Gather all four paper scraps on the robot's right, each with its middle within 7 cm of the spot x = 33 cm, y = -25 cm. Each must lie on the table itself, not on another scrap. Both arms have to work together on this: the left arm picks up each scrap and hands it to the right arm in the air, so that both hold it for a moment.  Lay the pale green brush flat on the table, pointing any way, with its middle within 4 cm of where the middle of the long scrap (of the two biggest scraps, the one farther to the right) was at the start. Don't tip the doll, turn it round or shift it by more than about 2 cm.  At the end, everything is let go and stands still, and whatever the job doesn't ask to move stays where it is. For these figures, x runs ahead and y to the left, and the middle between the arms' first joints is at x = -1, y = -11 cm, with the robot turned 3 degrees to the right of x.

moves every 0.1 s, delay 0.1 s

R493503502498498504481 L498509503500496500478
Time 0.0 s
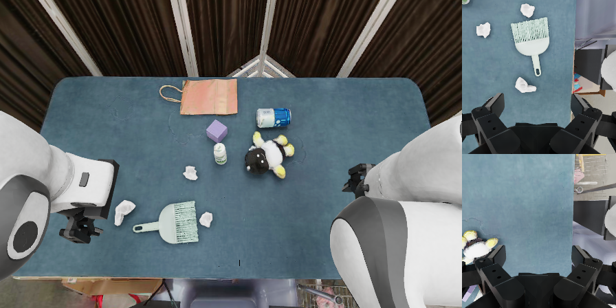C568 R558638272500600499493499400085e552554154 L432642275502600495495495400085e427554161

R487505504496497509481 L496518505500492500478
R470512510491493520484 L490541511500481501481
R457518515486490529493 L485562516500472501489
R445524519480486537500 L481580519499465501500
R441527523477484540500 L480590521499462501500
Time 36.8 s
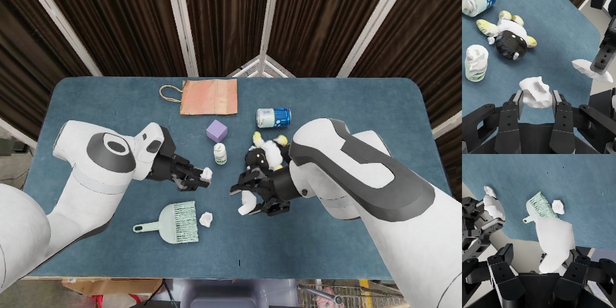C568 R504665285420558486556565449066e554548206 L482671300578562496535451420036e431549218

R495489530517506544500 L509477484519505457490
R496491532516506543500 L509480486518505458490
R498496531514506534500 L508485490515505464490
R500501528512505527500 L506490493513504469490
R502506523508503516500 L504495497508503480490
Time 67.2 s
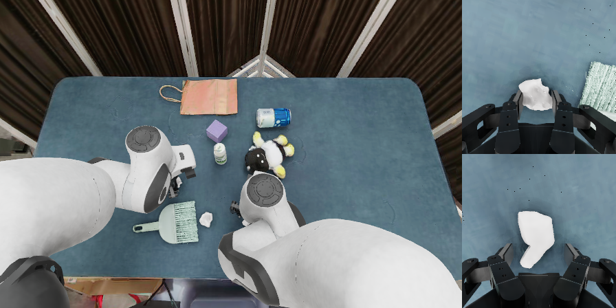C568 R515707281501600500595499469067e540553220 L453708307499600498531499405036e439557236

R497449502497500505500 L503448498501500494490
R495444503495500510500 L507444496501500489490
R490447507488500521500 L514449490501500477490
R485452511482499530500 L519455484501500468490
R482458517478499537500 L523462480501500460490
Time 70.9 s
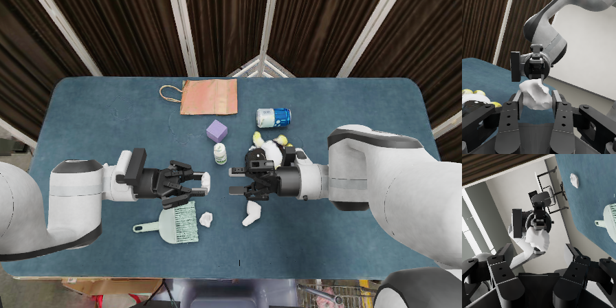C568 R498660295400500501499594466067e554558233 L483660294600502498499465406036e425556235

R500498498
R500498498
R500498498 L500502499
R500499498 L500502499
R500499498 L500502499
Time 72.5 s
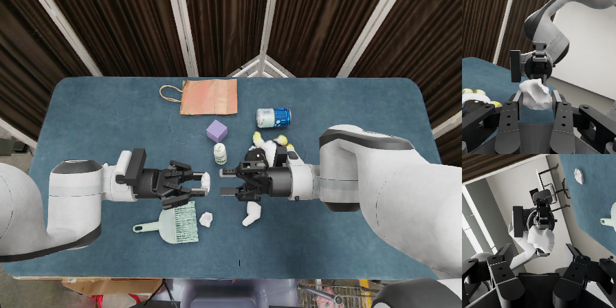C568 R491658294400498500498594467067e552557232 L483660294600502498499465407036e425555235

R475504503502502499500
R484505504502503499500
R490504504502503499500
R495504505502503499500
R497504505502503498500
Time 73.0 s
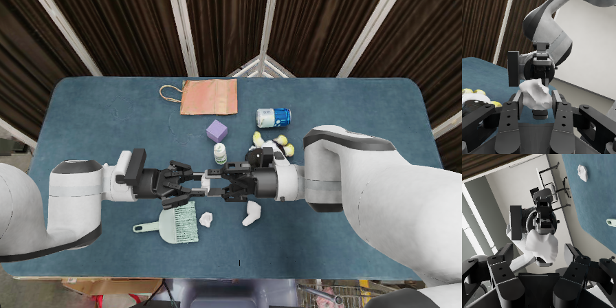C568 R484658294400498499498594467067e549557231 L483660294600502498499465407036e425555235

R498504505502503498500
R498504504502502499500
R497504504502502499500
R497504504502502499500
R497504503502502499460
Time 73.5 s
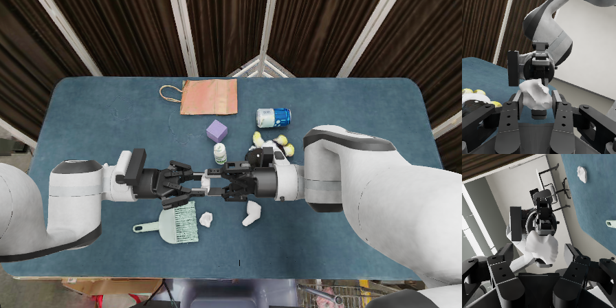C568 R484658294400498500498594467067e549557231 L483660294600502498499465407036e425555235

R498503502502501499460
R499502501502501500460
R500501500501501500460
R501501500501500500460
R501499500500500501466
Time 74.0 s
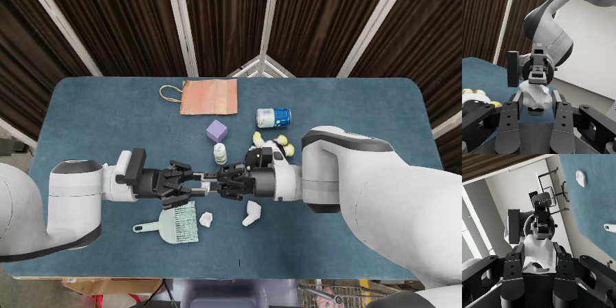C568 R483659295400500502499595468033e549557231 L483660294600502498499465406036e425555234

R500498500500500501468
R500498500500500501468
R500498500500500501468
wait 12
L500500500500500499530
L500500500500500499530
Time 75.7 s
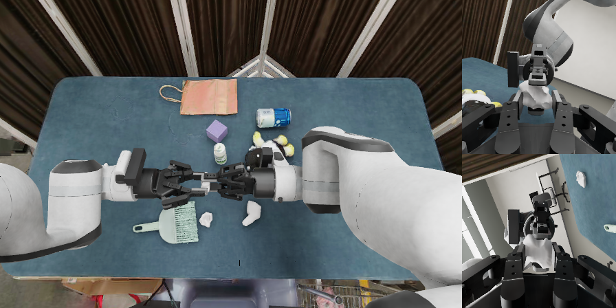C568 R483659295400499502499595469032e549557231 L483660294600502498499465406036e425555234

L500500500500500499530
R501503501 L500500500500500500523
R502505501 L500500501500500500515
R502505501 L500500501500500500506
R501505501
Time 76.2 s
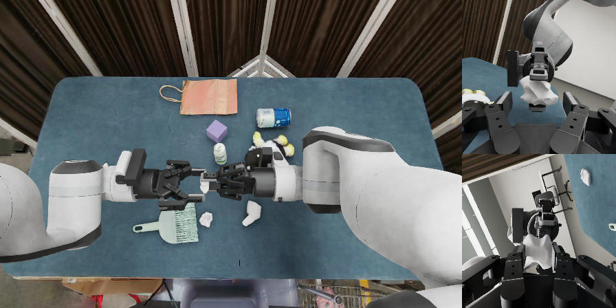C568 R483657295400497502497595469032e549557231 L483660293600502498499465406065e425555234

R501505500
R500505500
R500505500
R500504499
R500503499
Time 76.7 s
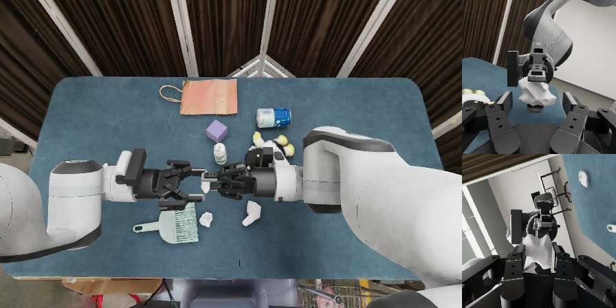C568 R483658295400498502498595469032e549557231 L483660293600502498499465406065e425555234

R500502499
R506501499 L494500501
R512501499500499499490 L488500501
R525503497503496494490 L481504499500501507500
R537505496506493489490 L474507497500502513500
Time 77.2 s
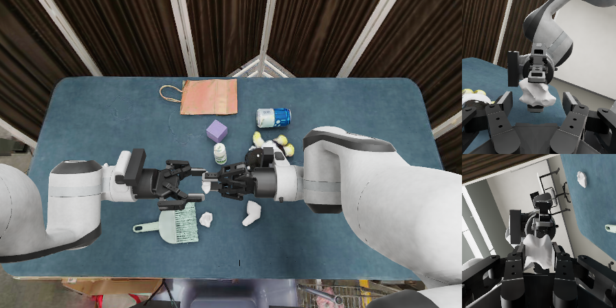C568 R484659295400499502499595469032e550557231 L483660294600503498499465406065e425555234

R543507496512488480490 L478513493499505525500
R545506496517485473490 L484514491499507535500
R542505495520482467490 L492513489498509543500
R539503494522480464490 L499512486499509547500
R537503492522479463490 L502512484499509549500
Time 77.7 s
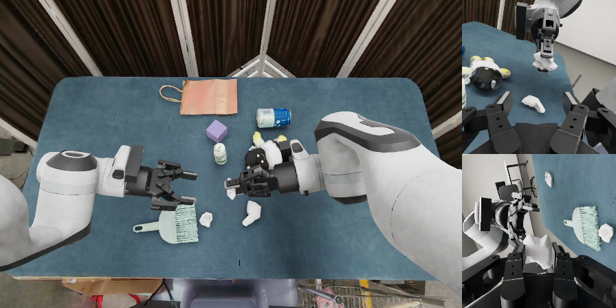C568 R500665292405529488531594485032e552554225 L476669293593536491505466406065e427552226

R536504491522479462490 L501514482500508549500
R536505490521479462490 L499516482500507549500
R535507489520480462490 L496518483501507548500
R536508486520480462490 L496525482505507547500
R536509485520481462490 L496532482509507546500
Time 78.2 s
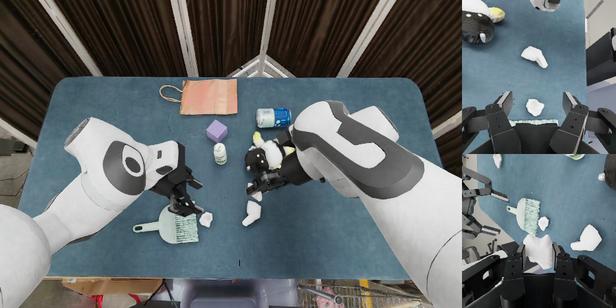C568 R515669291437575480571567524032e553548209 L479677287553583480510471405065e432547211

R537509484521481462490 L499542479515508541500
R537509483521481463490 L501549477519510537500
R534513483519483467490 L501543481517508527500
R531518483517486470490 L500535486514506519500
R523530486512491479490 L498520495509502510500
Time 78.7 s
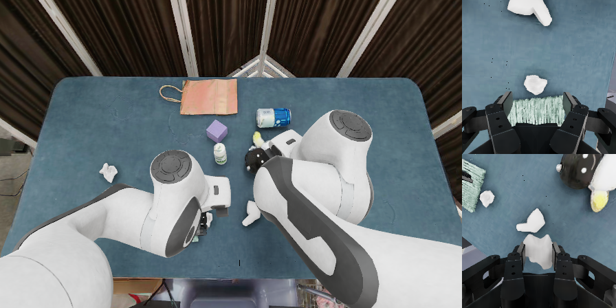C568 R529674289484598492581518556032e552546197 L480692279505600493505492400065e438548210

R517541488508495486490 L496509502506500504500
R512550491504498493490 L497502505504498501500
R509557495501500496490 L497500505504498501500
R506552498 L496499505503498501500
R504545499499502498490 L496499504503498501500
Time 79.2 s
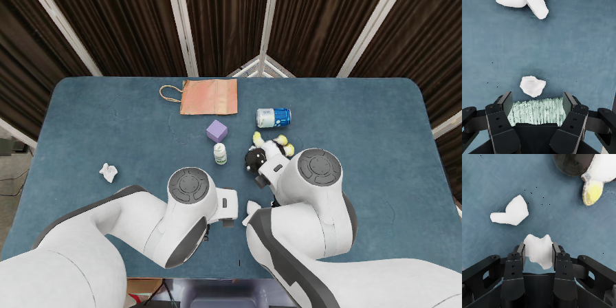C568 R533687285499600501577500564032e550547200 L480696278500600497502497400065e439548213

R503530501499502499490 L496500503502498500500
R502518501 L496500502
R502508501 L497500501
R502503502
R502502502
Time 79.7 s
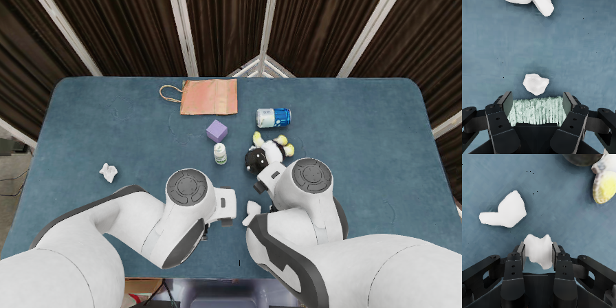C568 R533696285499600501577500564032e549548210 L479696279499600499504499400065e439548213

R502502502
R502502501
R501502501
R501502501
R500502501
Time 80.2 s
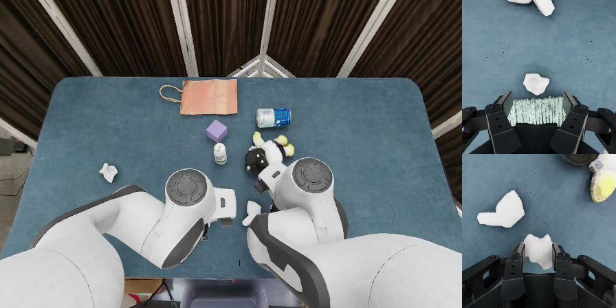C568 R534696285500600501578500563032e549548210 L479696279499600499504499400065e439548213

hold
hold
hold
hold
hold
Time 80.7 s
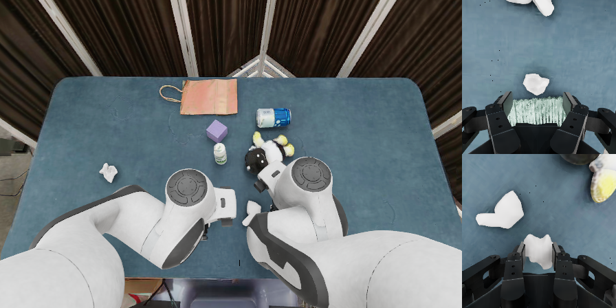C568 R534697285500600500578500563032e549549211 L479696279499600499504499400065e439548214

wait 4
R500504499 L500504499
R500508499 L500509499
R500517499 L501518500
R500526500 L501527501
R500531500 L501534501
R500533500 L501538502
R501528501 L501536503
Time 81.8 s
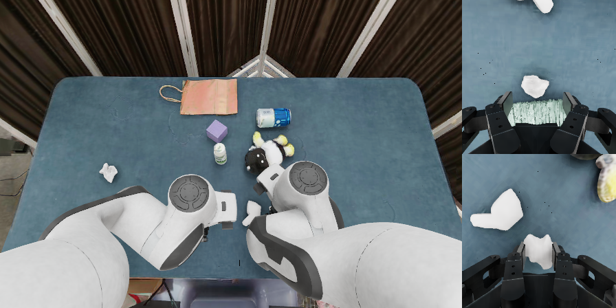C568 R534703285500600500578500563032e548550216 L479700278499600501503501400065e440549217

R501522502 L502531503
R501513504 L503523504
R501507504 L505515506
R501503504 L506510507
R501501503 L505507507
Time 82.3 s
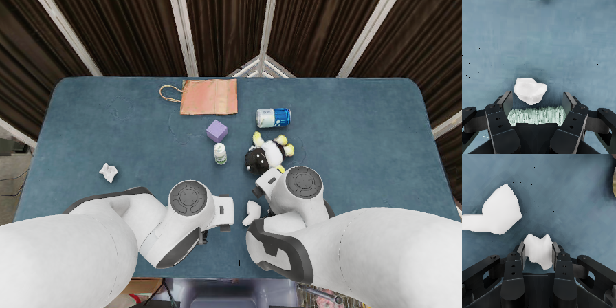C568 R534709284500600499578501563032e547553223 L478708277499600499504499400065e441552226

R501501503 L505506507
R501501502 L504507506
R502501502 L504507506
R502501501 L503506504
L502504502
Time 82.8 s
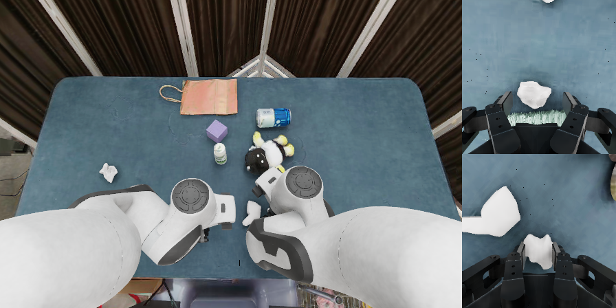C568 R534709285500600500578500563032e547553224 L479709278499600499504499400065e442553227

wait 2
L499498500
L499497500
L499497499
L499497499
L499497499
L499497499
L499497499
L499498499
L499498499
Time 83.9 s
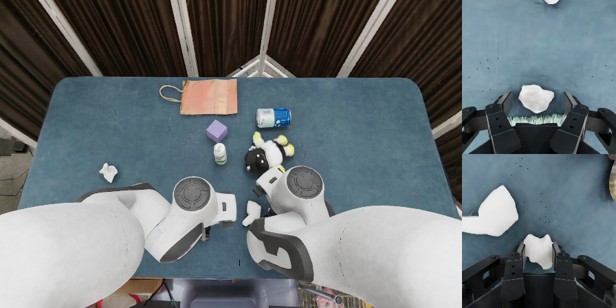C568 R534709285500600500578500563032e547554224 L480710279500600499504499400065e442554229

L499499498
L499499498
L499500497
L499500497
R499500500500500500537 L499500497500500501460
R499500500500500500537 L499500498500500501460
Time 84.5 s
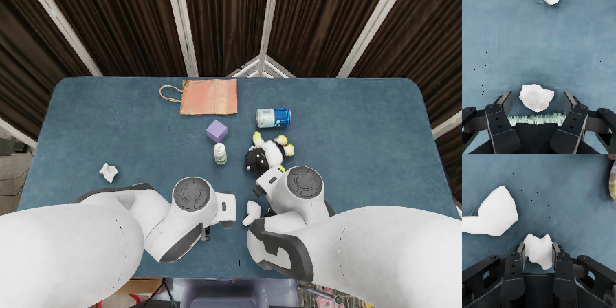C568 R534709285500600500578500563032e547554224 L479710279500600499504499400063e442554229

R499500500500500500537 L500500499500500501460
R499500500500500500529 L499500500500499500460
R499500500500500500520 L498500501500499500460
R499500500500500500511 L498500501500499500464
L498500501500500500467
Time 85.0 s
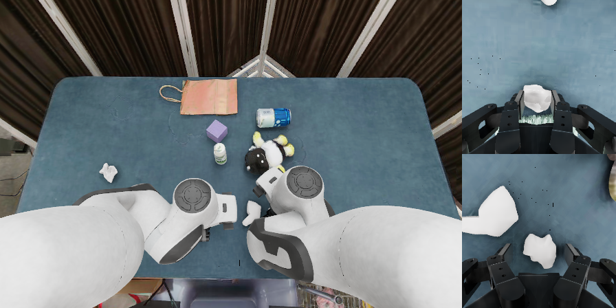C568 R534709285500600500578500563068e547554224 L480709279499600500504500400033e442554228

L499501500500500500467
L500501500500500500467
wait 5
R500494500 L501494500
R500487500 L500487500
R500471499 L500471500
R500456498 L500457500
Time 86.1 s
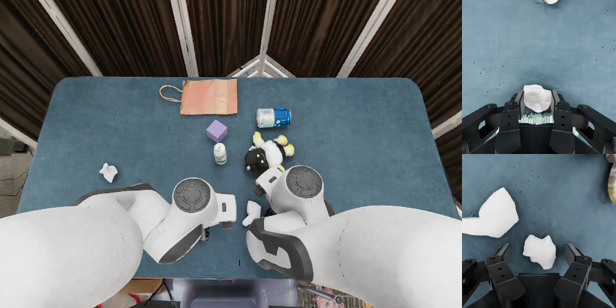C568 R534709286500600501578500563069e547553223 L479708279499600500505500400033e442553226

R498445497496503504493 L504443503496498495490
R496439496494505509493 L507434506494497491490
R490443497489510519495 L516430513489493481490
R486450498485513527500 L525429521486490473490
R484457500482515534500 L529438524486490464490
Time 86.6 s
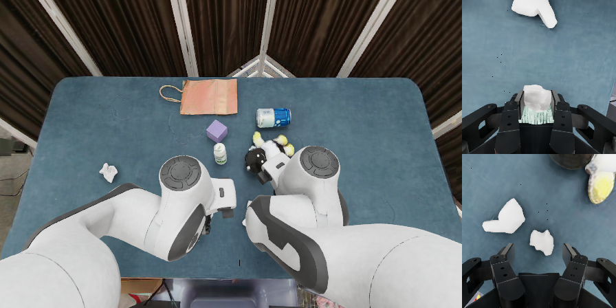C568 R532693287491599495583511555062e549549211 L482690280508599493512492401033e438548211

R483463504481517538500 L529448525488491458490
R482466507480518540500 L525461522493493454490
R481468510480518541500 L522470519497494451490
R479469512481518541500 L521474517501494450490
R478471514481519542500 L520475518503493450490
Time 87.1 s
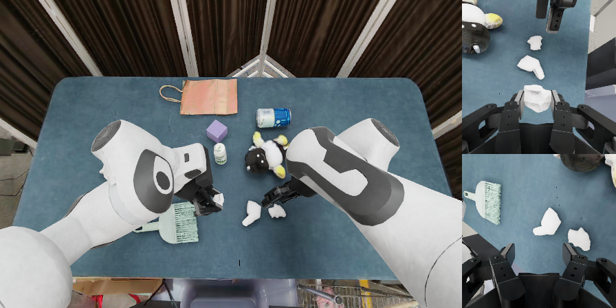C568 R527679287446582480578557524062e553549211 L491672286557580484515470406033e433547207

R478470515481519542500 L518477519504492450490
R479470517482520542500 L516479520504491450490
R480468518483521542500 L514480521504491452490
R481467519483521542500 L513482522504490453470
R483468518484520540500 L510486522505491461470
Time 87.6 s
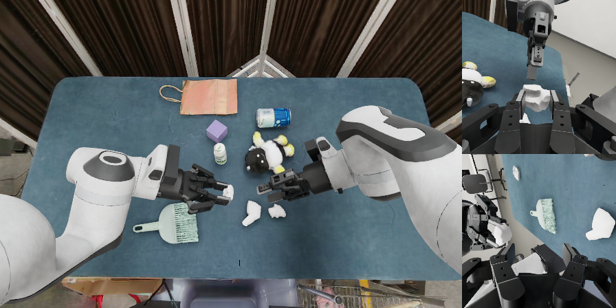C568 R520669290410541483543589486062e558553223 L497662288594533490503462407029e431549218

R485469517485519537500 L508490523505491469473
R489475516489515528500 L505494522505493480473
R493479513493512520500 L503496521505495488473
R495483510498508513500 L502496520505496493490
R497484508500505509500 L501496518505496495490
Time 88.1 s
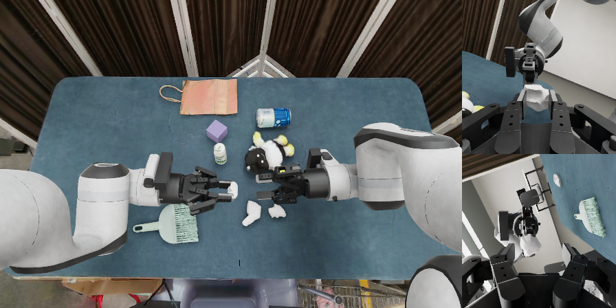C568 R515664293400507496508593465062e561559233 L499660289600505495498462408027e430553230

R498484507501504507500 L501496517505496495490
R498485506502504506500 L501497516504496495490
R498486506502504506500 L500499513503497496490
R499489505502503504500 L501501509502498498490
R500493502502502503500 L501501504
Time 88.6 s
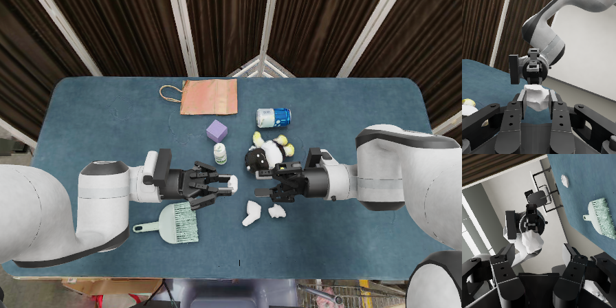C568 R515661294400502499502593464062e562559234 L499658293600502498499465406027e430554232

R500496500 L502500501
R500498499
R499499498
R499500498
R499500498
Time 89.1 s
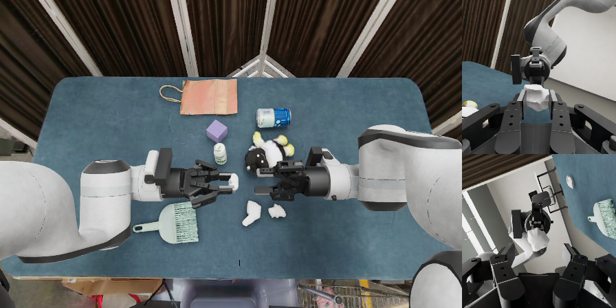C568 R515660295400499501499593465062e563559233 L499659294600501499499466406027e430555234

hold
hold
hold
hold
hold
hold
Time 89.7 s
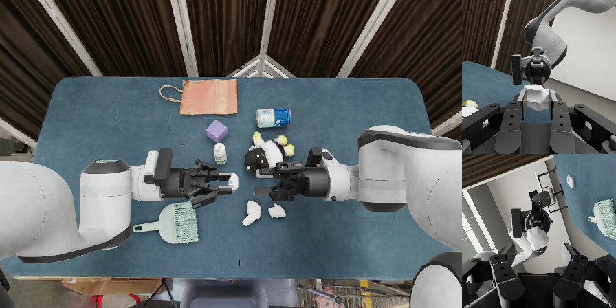C568 R515660295400499501499594466062e563559233 L499659294600501499499466406027e430555234

hold
hold
hold
hold
L499501498
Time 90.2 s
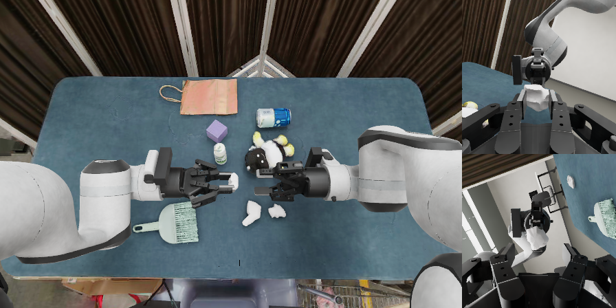C568 R515659294400499501499594466062e562559233 L499658294600501499499466406027e430555233

L499501498
R496501500502500499500 L500501498
R491500500504500500500
R482500500505500500500
R473500499506500500500
R467501498505500499500
R465501498504499499500
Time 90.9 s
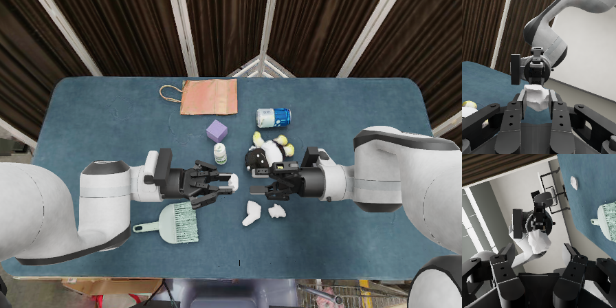C568 R511659295400498501498595470062e561559233 L499658294600501499499466406027e430555233

R469501498502499498500
R474501499
R483501500
R490501500
R495502500
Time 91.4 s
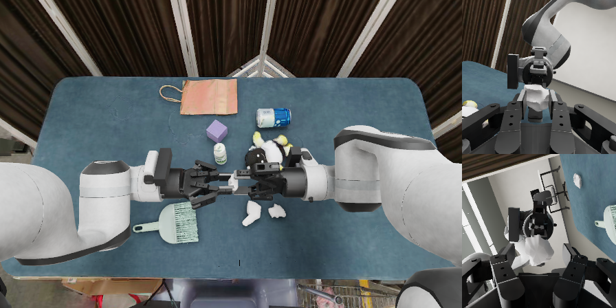C568 R501659294400498500498596471062e558558232 L499659294600501499499466406027e430555233

R497502500
R498502500
R498502501
R498501501
R498501501
R497500500501500500460
R498500500501500500460
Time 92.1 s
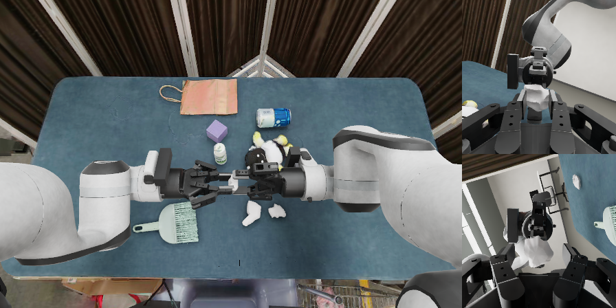C568 R500659295400499501499596472061e558558232 L499659294600501499500466406027e430555233

R499501499501500500460
R500501500500500500460
R500500500500500500460
R500500500500500500470
R500500500500500500473
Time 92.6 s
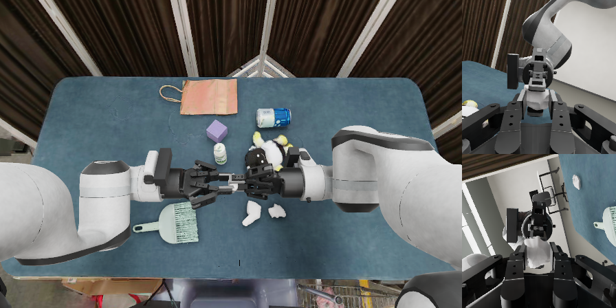C568 R500659294400499501499596472028e558558232 L499659294600501499500466406027e430555233

R500500500500500500473
R500500500500500500473
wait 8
L500500500500500500540
L500500500500500500540
L500500500500500500540
L499500501500500500540
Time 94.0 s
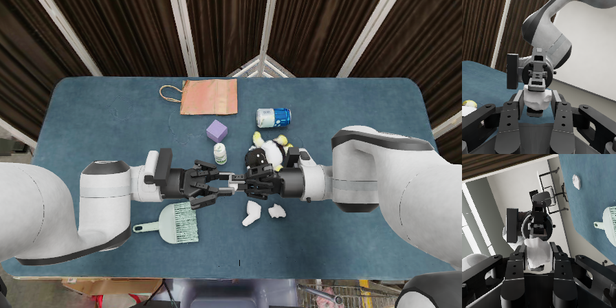C568 R500659294400499501499596472028e558558232 L500659293600501499499466406039e430555233

L498500501500500500532
L498500502500500500524
L498500502500500500516
L498500502500500500508
L498500502
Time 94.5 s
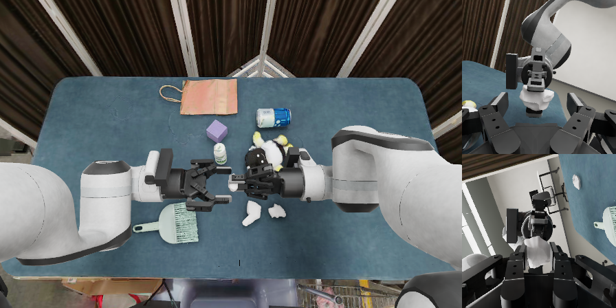C568 R500659294400499501499596472028e558558232 L500659293600501498499466406075e430555233

L498500502
L498500502
L498500501
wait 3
R506500500 L494501499
R513500500 L487501499
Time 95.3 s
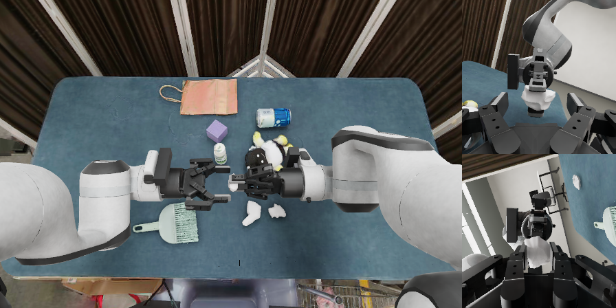C568 R500659294400499501499596472028e558557232 L499659294600501499500466406075e430555233

R522501499499498493490 L469505503498498505500
R530503497498496487490 L453509506495496510500
R531504492496492475490 L437516512492492520500
R528503490494489466490 L427522516489488528500
R522501489492487459490 L423524518487486533500
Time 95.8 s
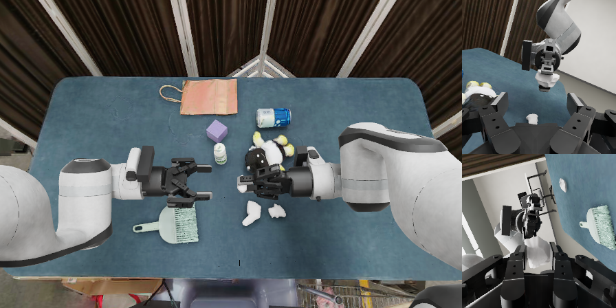C568 R507662294401513498513595472028e558555227 L485664297599515503508461408075e427553230

R517499488492486455490 L422525517486485536500
R514500488492486453490 L423526515485485536500
R514502488492487452490 L424527514485485537500
R515504489492487451490 L424529515485485537500
R518506490492488451490 L424530517485485537500
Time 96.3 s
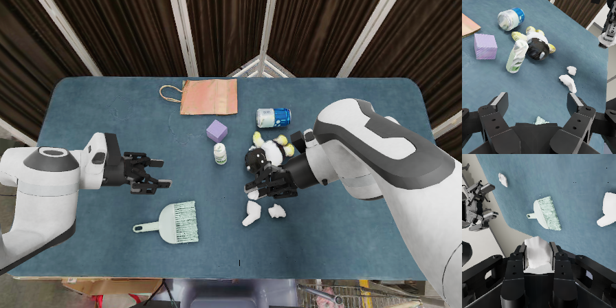C568 R512663289424562479565570472028e554548210 L453675306579560513545459421075e425549220

R522509489495489453490 L423531519485484536500
R526511488499489455490 L423533520485484536500
R537517480510489460490 L423535521484485536500
R547520473519488465490 L423539523484485537500
R553526464525488472490 L429539523485486534500
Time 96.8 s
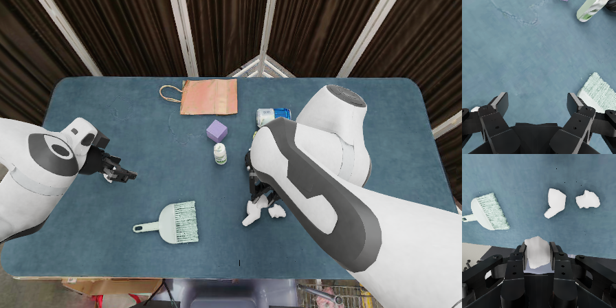C568 R519667284472592472596525486028e551547200 L422684313537592511576477439075e425550221

R556529456528487477490 L435539523486487532500
R546536461523490483490 L453533519489490523500
R536542467518493488490 L468526515492493516500
R523549479510496492490 L485519510495496509500
R515555489504498494490 L494513506497498505500
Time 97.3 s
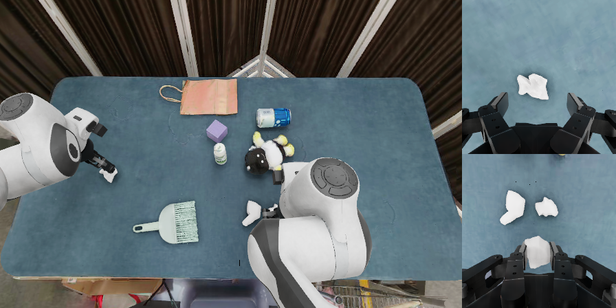C568 R533679273496600498600504504028e551546183 L401693319503600501588497453075e425555233

R509551496501500496490 L499509503
R506547501498501497490 L501507501
R504535503497501498490 L501507501
R504523503497501498490 L502506500
R503514504497501498490 L501505501
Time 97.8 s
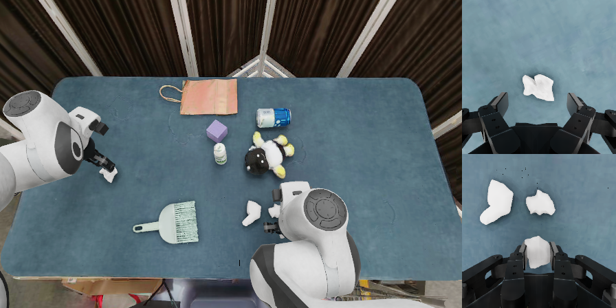C568 R535694270498600502600502506028e550546193 L400695320500600499589499454075e426556236

R503507505498501498490 L501503501
R502505506
R503504506
R502505505
R501505503
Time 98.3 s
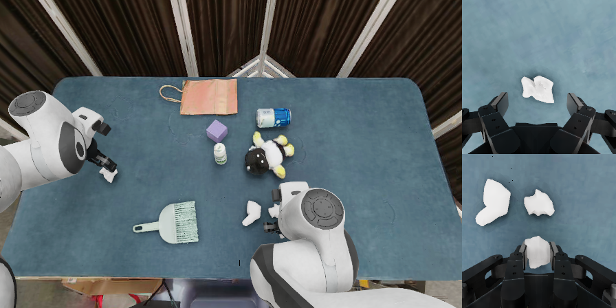C568 R536695271499600502600500506028e549546197 L400696320500600498589499454075e426557237

R500504501
hold
hold
R500498499
R501498499
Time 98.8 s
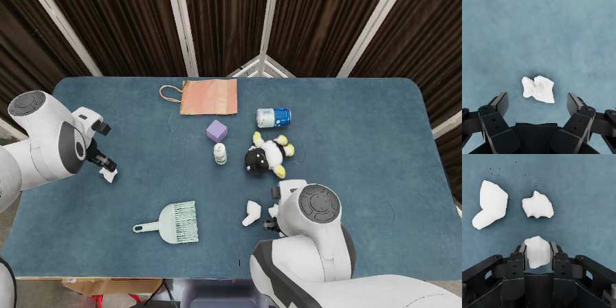C568 R536697272500600500600500505028e549547200 L400696320500600498589499454075e426557238

R501497499
R501498499
R501498499
R501498499
R501498499
R501502499 L500504499
R501506498 L500508498
R501516498 L500518498
R500525498 L500527497
R500532499 L501534497
R499537499 L502538498
R499533499 L502534499
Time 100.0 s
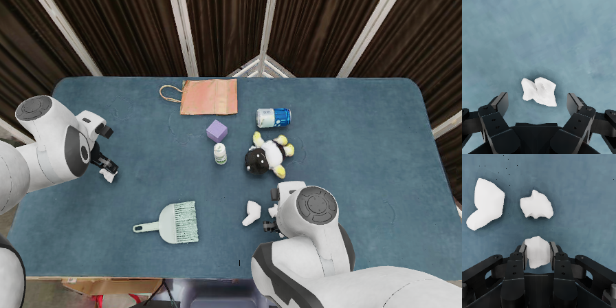C568 R536701271501600500600499506028e549547205 L399701320498600498589501454075e426559240

R498528500 L501529500
R498520502 L500520501
R498513505 L500512502
R499508505 L500507503501501497500
R499506505 L501505504501501497500
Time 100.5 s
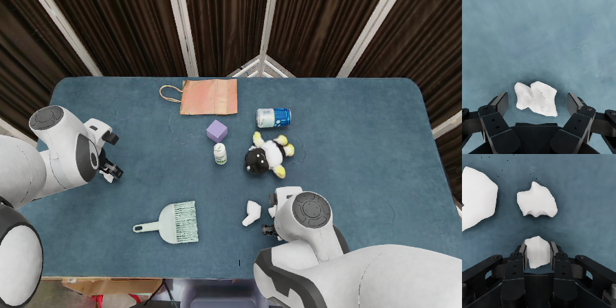C568 R536707270501600499600499506028e549550214 L400709319498600498589501454075e426562245

R499505505 L501504504501501497500
R499505504 L501504503
R499505503 L500504503
R499505502 L499504502
R499503501 L499503502
